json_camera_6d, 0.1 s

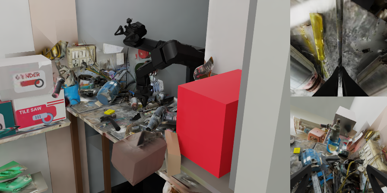R -170 -409 2087, -77 50 -40, -64 -53 55, 100. L -5 54 1917, 4 93 38, 88 14 -45, 5. Camera 740, 0 -94 -34
{"right": {"position": [-0.170, -0.409, 2.087], "rotation": [-0.060, -0.681, -0.730, -0.640, -0.535, 0.551], "gripper": 0.100}, "left": {"position": [-0.005, 0.054, 1.917], "rotation": [0.468, -0.351, 0.811, 0.883, 0.142, -0.448], "gripper": 0.005}}

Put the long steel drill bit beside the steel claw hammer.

{"right": {"position": [-0.170, -0.409, 2.087], "rotation": [-0.060, -0.681, -0.730, -0.640, -0.535, 0.551], "gripper": 0.099}, "left": {"position": [-0.010, 0.018, 1.905], "rotation": [0.477, -0.341, 0.810, 0.879, 0.168, -0.447], "gripper": 0.000}}
